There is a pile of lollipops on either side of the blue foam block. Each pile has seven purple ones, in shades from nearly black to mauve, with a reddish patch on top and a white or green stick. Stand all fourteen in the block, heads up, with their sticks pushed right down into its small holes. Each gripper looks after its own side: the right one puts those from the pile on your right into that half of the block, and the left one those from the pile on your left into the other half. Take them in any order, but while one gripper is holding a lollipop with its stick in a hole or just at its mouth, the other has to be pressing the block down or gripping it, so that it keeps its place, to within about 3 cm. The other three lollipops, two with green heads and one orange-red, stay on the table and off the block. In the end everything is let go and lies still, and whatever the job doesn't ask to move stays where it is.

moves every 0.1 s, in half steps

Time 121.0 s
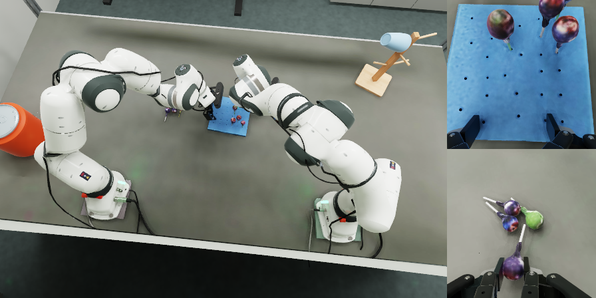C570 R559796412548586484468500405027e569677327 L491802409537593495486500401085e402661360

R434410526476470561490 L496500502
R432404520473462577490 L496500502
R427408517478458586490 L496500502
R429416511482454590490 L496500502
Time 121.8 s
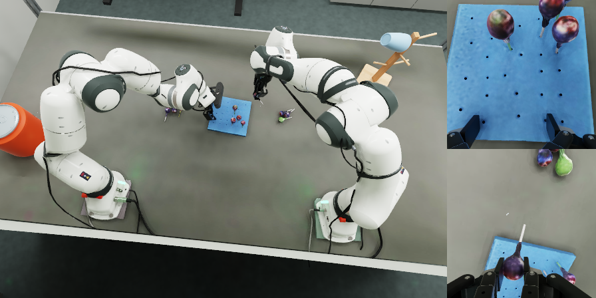C570 R538778419478595477520481404027e590662333 L491802409537593495486500401085e402661360

R428470507512452587490 L496500502
R426474507516454589490 L496500502
R422482507522458588490 L496500502
R419488510526462588490 L496500502
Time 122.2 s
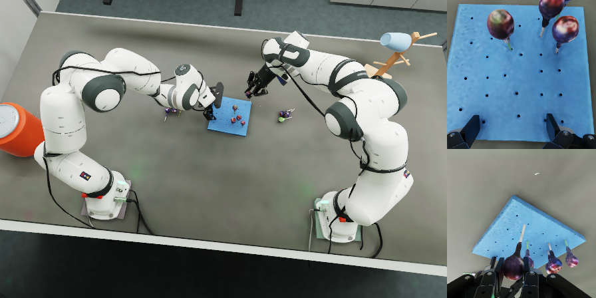C570 R527776420443578475543503410027e597662339 L491802409537593495486500401085e402661360

R426510505522472564490 L496500502
R436528500514480541490 L496500502
R447530497508488521490 L496500502
R454520500505490512490 L496500502
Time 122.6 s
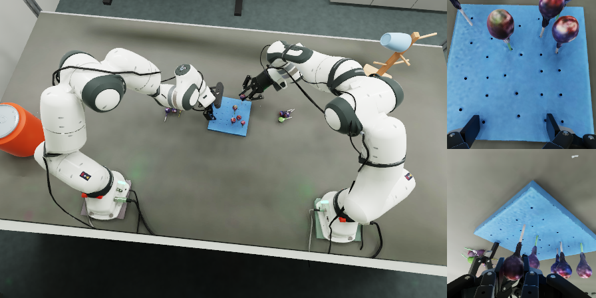C570 R521782418431567475548518414027e598665343 L491802409537593495486500401085e402661360

R465504509505494510490e504520520 L496500502
R473492515505494508490e508514517 L496500502
R480486518505494508490 L496500502
R486484517505494508490 L496500502
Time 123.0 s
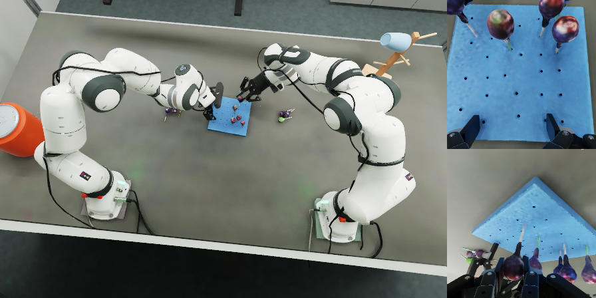C570 R519783418430567475548518414027e598667344 L491802409537593495486500401085e402661360

R490486517505494508490 L496500502
R489488515505494506490 L496500502
R487488513503494506490 L496500502
R485488511503494506490 L496500502
R485488511503494506490 L496500502
R487488511503494506490 L496500502
R487488511503494506490 L496500502
R487488511503494506490 L496500502
R487488511503494506490 L496500502
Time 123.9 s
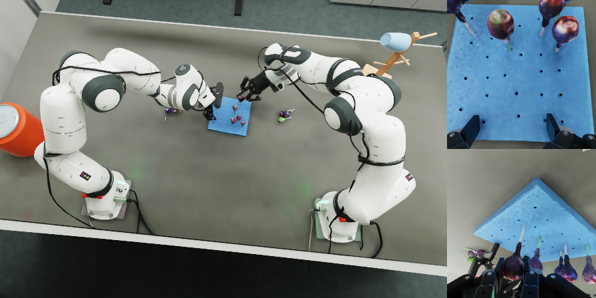C570 R519783418430567476548519414027e598667344 L491802409537593495486500401085e402661360

R487488511503494506490 L496500502
R489490511503494506490 L496500502
R493494509502494504490 L496500502
L496500502
